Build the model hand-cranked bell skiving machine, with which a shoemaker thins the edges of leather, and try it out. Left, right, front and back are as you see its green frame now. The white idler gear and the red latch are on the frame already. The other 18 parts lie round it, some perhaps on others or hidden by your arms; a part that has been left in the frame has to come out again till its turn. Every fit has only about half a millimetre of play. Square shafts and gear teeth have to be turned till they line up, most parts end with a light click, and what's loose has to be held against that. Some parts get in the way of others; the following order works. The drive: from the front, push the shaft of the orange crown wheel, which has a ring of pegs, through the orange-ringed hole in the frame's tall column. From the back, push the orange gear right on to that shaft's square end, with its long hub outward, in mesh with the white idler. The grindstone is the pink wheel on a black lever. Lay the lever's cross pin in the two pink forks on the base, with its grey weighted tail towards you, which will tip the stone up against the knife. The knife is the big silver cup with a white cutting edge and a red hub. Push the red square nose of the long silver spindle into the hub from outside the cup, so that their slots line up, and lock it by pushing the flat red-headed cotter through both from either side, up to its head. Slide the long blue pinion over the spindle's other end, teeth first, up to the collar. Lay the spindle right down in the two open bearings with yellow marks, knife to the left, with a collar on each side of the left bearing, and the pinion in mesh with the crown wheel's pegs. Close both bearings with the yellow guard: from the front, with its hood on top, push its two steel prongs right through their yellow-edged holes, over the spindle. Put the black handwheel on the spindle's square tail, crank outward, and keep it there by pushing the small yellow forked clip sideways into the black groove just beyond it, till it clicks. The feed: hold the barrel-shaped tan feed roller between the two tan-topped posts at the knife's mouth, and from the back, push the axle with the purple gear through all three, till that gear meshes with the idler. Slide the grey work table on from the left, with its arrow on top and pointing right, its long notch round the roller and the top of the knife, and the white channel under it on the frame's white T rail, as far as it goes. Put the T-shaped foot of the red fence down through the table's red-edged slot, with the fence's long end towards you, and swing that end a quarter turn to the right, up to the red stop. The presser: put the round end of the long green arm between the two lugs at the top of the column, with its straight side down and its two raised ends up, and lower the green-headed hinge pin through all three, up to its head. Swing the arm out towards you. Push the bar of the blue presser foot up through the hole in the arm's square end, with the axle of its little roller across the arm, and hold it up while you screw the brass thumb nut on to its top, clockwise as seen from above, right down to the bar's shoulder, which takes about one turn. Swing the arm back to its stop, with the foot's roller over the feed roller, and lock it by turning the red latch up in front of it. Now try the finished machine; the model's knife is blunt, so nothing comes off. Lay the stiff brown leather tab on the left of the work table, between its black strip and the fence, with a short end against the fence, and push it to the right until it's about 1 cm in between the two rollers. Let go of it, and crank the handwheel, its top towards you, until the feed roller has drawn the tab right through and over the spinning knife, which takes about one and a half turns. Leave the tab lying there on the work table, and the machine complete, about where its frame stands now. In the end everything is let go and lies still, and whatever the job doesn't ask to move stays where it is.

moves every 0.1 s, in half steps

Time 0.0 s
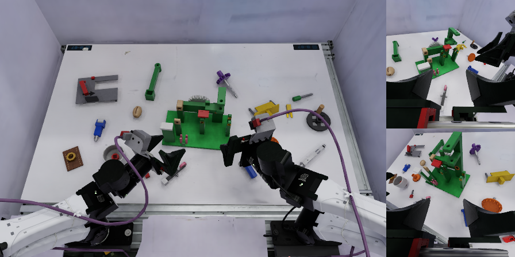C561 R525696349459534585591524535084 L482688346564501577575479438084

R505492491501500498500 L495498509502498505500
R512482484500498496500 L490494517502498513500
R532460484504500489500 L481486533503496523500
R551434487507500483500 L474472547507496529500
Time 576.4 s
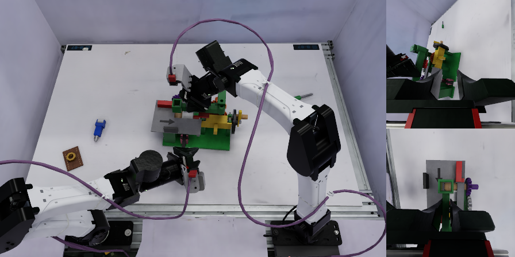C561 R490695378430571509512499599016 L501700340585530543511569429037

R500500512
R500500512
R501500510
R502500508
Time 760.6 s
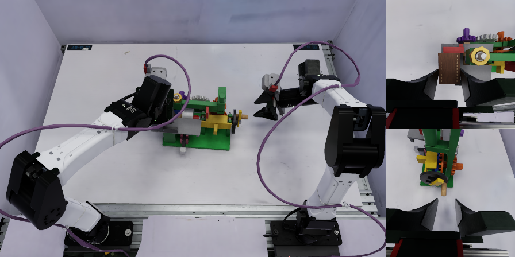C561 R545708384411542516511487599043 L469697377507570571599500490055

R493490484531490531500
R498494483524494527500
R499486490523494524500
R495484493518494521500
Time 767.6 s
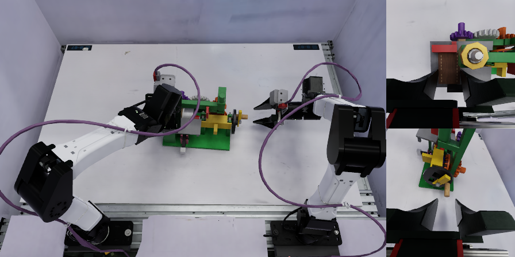C561 R545713381405526517511475596043 L475705377507570571600500490055

L514496499
L514496499
L513496498
L513498498
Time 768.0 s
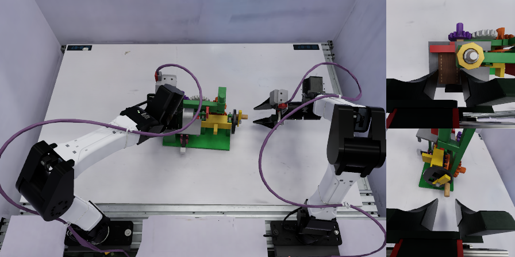C561 R545713381405526517511475596043 L476705377507569572600500490055

L513498498
L515498497
L515498497
L515498497
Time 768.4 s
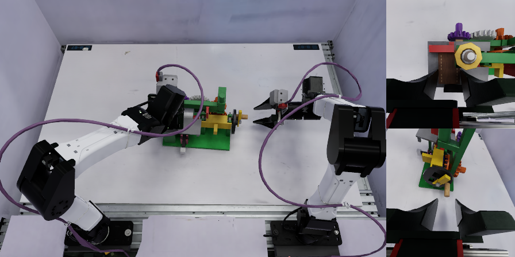C561 R545713381405526517511475596043 L477705377507569572600500491055

L515498497
L513498498
L510498499
L508498498
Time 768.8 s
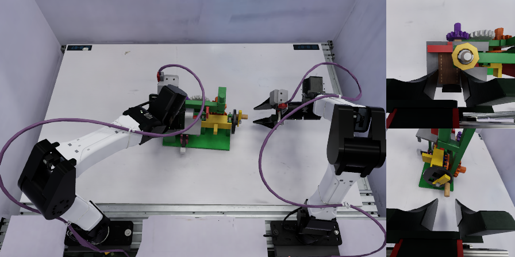C561 R545713381405526517511475596043 L477705377507569572600499491055

L508498498
L508498498
L505498498
L504498500
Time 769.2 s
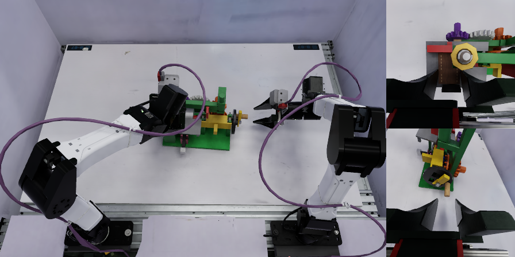C561 R545713381405526517511475596043 L478705377507570571600500491055

L504498500
L504498500
L504498500
L504498500
L504498500
hold
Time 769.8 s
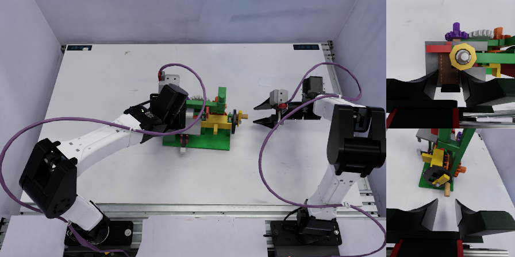C561 R545713381405526517511475596043 L478705377507570571600499490055

hold
hold
hold
hold
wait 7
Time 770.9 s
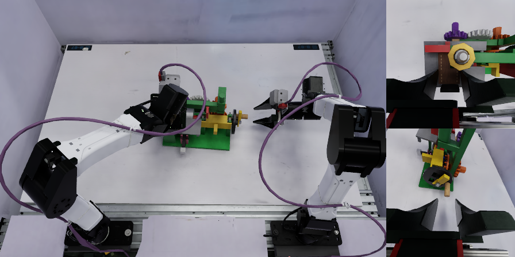C561 R545713381405526517511475596043 L479705377508570571599499490055

R492512493496498500500 L497498501502500501518
R483524486494496499500 L500498500502500501518
R483526486492496498500 L500498500500500500517
R485528487492496498500
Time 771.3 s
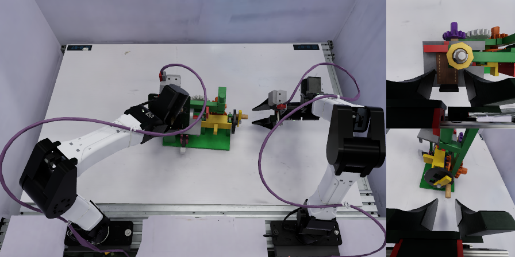C561 R544713381405526516509475596043 L479705377509570571599498489072

R491526491492498498500 L497492501503500499500
R498524495494500499500 L500486500
R500524496494502499500 L500482500
R500524496494502499500 L501480498504498497500
R495524502496502500500 L500480500
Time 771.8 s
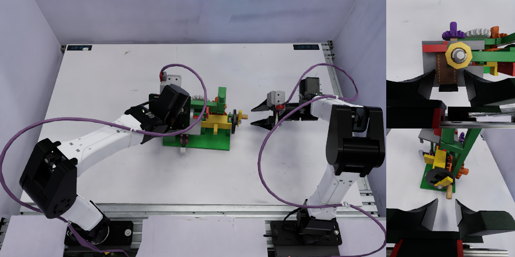C561 R543714380405526516509476597043 L480705376509570571599498489072

R488522509498502499500 L500482500
R479522518502502501500 L497482501
R471524523503502502500 L497482501
R472528521 L496472495
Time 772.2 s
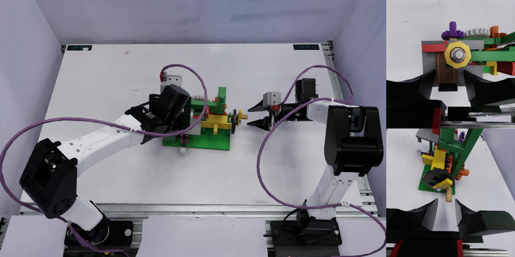C561 R540716381405526516509475596043 L480704376510570571599498489072

R477528521 L493464492503498499500
R486522517 L491464491
R492516514 L490468490
R498514508 L487480486498496503500
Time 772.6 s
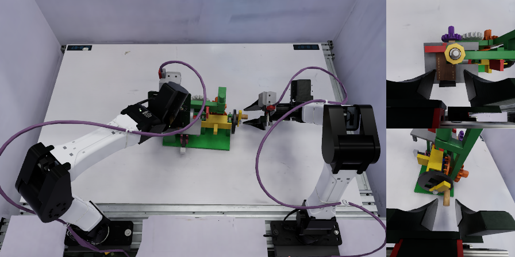C561 R538717383405525517510474596043 L480699376511569572599497488072

R500514504 L485484485495496504500
R499516502 L485484485495496504500
R500516500 L485480487497494505500
R500516500 L485480487498494503500
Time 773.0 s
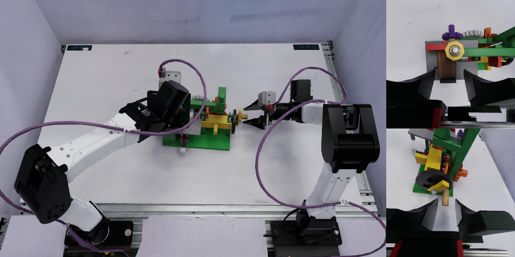C561 R538718384405525517511474596043 L480697374511570571599498487072

R501510498 L487486490498496503500
R500504500 L486492492499494502500
L486496497499494502500
L488496498501494503500
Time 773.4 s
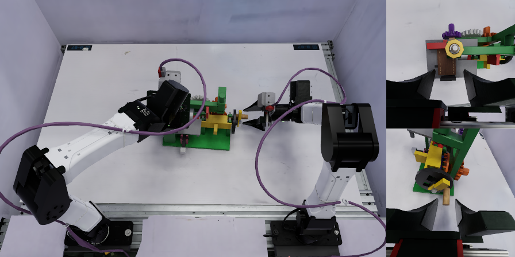C561 R538719384405525517511475596043 L480696373511571570599498487072

R500500500500500500460 L488496498
R500500500500500500460 L489496499
R500500500500500500469 L489496499
R500500500500500500485 L493496501
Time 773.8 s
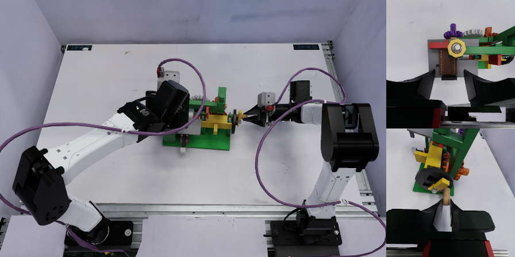C561 R538719384405526517511475596016 L479696373509570570599499489072

R500498500500500500485 L496498500
R500498500500500500485
hold
hold
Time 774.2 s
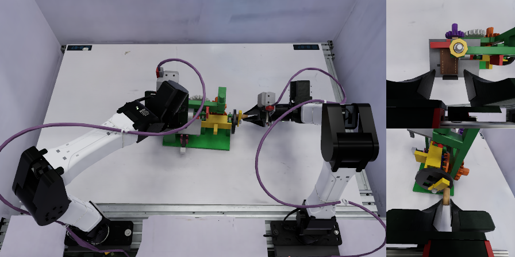C561 R538719384405526517511475596016 L478696373508570571599499490072

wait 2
R502496501
R503494504
R503494504
R503494504
R503494504
R503494504
R503492504
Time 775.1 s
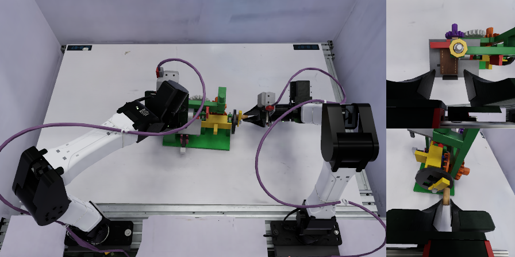C561 R538719383405526517511476596016 L478696373508570571599499490072

R502492505
R498484503
R496476503500498500490
R497472498
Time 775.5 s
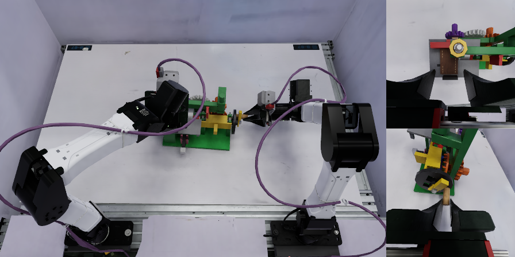C561 R538718384405526517511478597016 L478696373508570571599499490072

R498464499
R496472482500500500490
R496474470496500500490
R495472465
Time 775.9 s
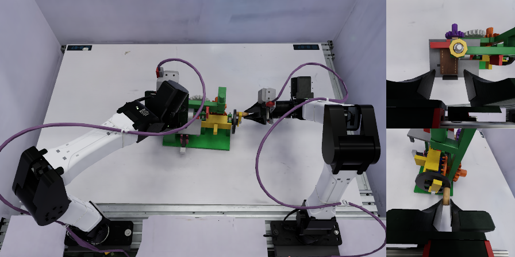C561 R538715384405527517511476597016 L478696373508570571599499490072

R493476459494498503490
R491484454492498502490
R491488451489498503490
R490490453492498502490
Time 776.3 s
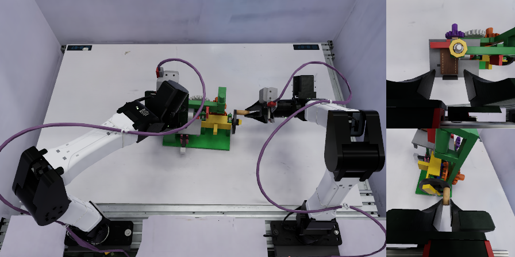C561 R538711383405527518511472596016 L478696373508570571599499490072

R490492453492498502490
R491498451492498502490
R489502450492498502490
R490508448489498503490
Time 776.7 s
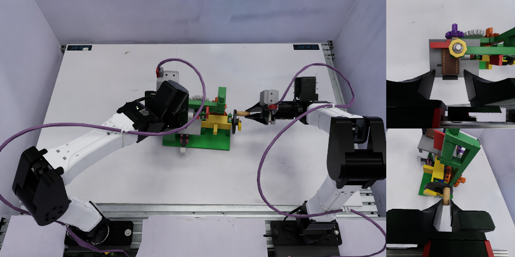C561 R538708380405526519510470595016 L478696373508570571599499490072

R490512448487498502490
R490516453485500503490
R495512460487500502490
R499508465489500503490
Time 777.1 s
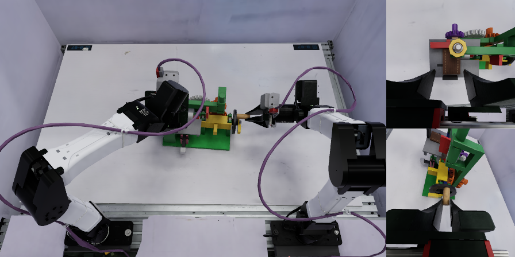C561 R537707377405526519510470595016 L478696373508570571599499490072

R499510469489500503490
R500510472490500501490
R499510474490500501490
R499510477490500501490
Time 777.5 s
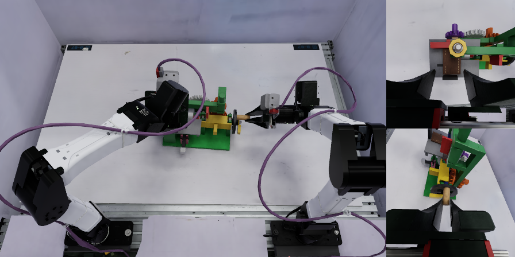C561 R537707376405526518510470595016 L478696373508570571599499490072

R498510478492500502490
R498510478492500502490
R499510481492500502490
R500508488493502501490
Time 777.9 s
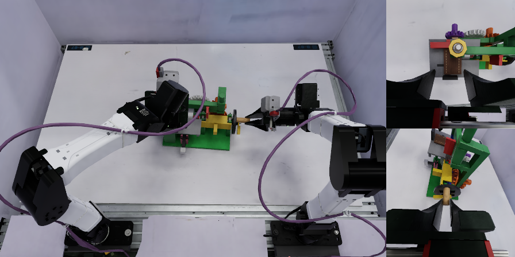C561 R537708373405525517510473596016 L478696373508570571599499490072

R500506496
R501504498
R503502504
R502500508
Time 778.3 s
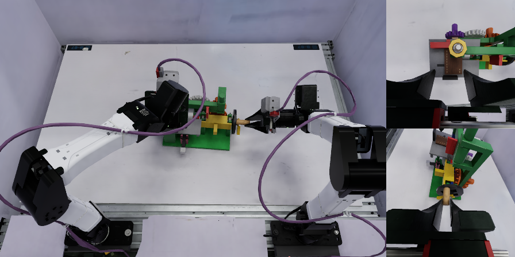C561 R537709372405525517511476596016 L478696373508570571599499490072

R502500508
R502500508
R502500508
R502500508
R502500508
R502500508
R502500505
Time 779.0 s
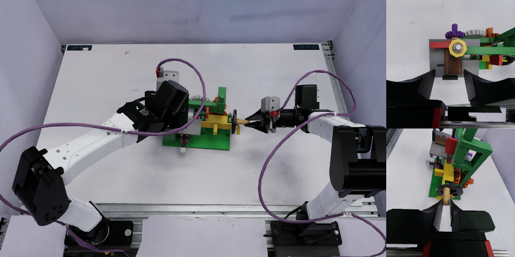C561 R537709372405525517511476596016 L478696373508570571599499490072

R502500505
R502500505
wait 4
R499500497
R497502494500498500490
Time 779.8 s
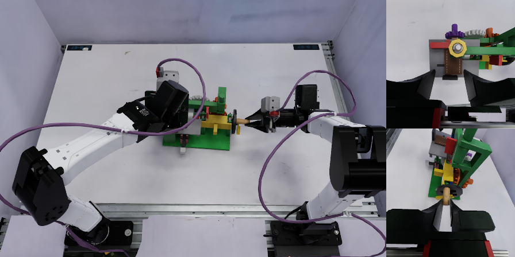C561 R537708373405525517511475596016 L478696373508570571599499490072

R496508486
R495512481
R494524474
R494534469
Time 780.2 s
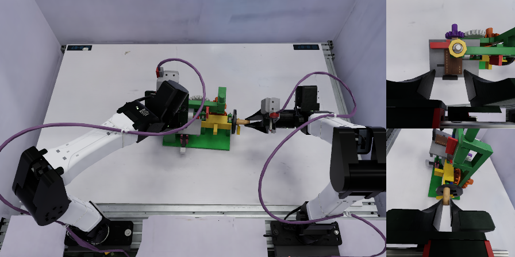C561 R537709372405525518511473596016 L478696373508570571599499490072

R495540472496498500490
R496544475493500501490
R500542484
R501540489
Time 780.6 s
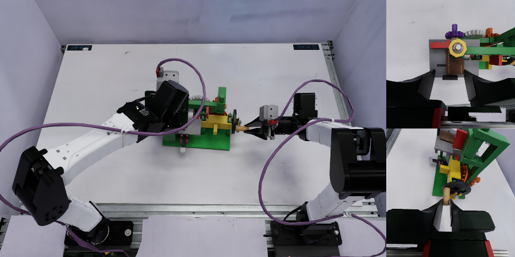C561 R536714368405526517511475596016 L478696373508570571599499490072

R504536497499500502490
R502532501
R502520513510498503490
R502510524514498503490
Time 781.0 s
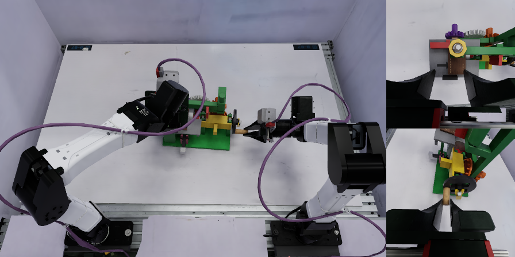C561 R537719369405528517511477597016 L478696373508570571599499490072

R503508527513498505490
R504508530513498505490
R503506531513496505490
R504502530510496506490
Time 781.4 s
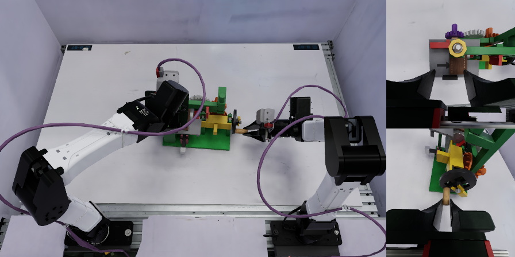C561 R537722371406528518511475596016 L478696373508570571599499490072

R502496524509496508490
R499496513507496508490
R495498504502496508490
R492500498499494506490
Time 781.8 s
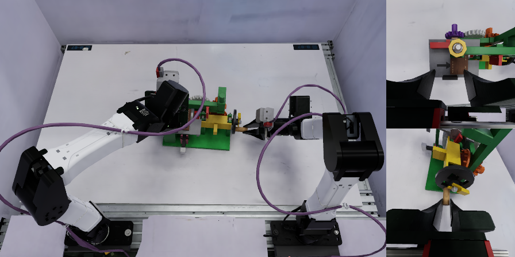C561 R537723374406528519511473596016 L478696373508570571599499490072

R491500495498494508490
R492502493496494507490
R492502493496494507490
R493502492496494507490
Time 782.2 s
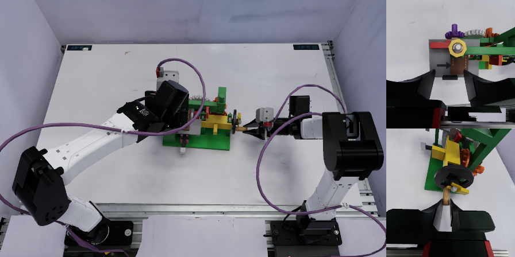C561 R537724374406528519511472595016 L478696373508570571599499490072

R493502492496494507490
R492502489494494506490
R491502491494494506490
R492502489494494506490
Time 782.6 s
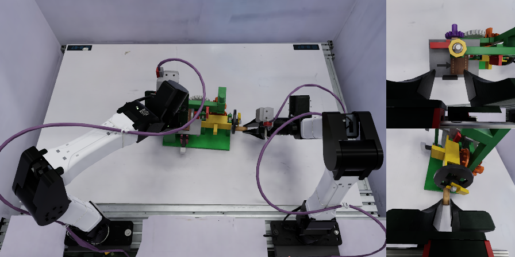C561 R537724374406528519511472595016 L478696373508570571599499490072

R494502490494496506490
R495500488494496506490
R495500488494496506490
R495500488495498504490
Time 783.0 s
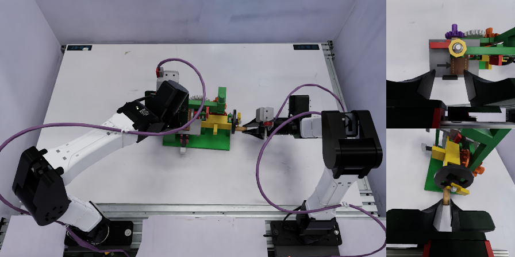C561 R537724374405527518510473596016 L478696373508570571599499490072

R497500489
R498500492
R499500493
R498500492
R498500492
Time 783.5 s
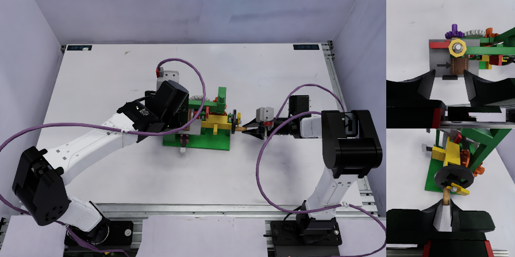C561 R537724374405527518510473596016 L478696373508570571599499490072

R498500492
R499500493
R500500496
hold
